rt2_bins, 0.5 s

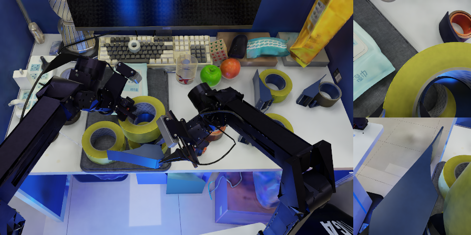R 282 -60 167, -20 85 -50, 97 23 0, 40. L 423 -1 197, 28 -57 -77, -78 -60 16, 27. Camera -14 -3 858, 49 -15 -86, -20 -98 6

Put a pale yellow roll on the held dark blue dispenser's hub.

0 128 127 127 127 129 127 255 126 125 119 145 117 127 255
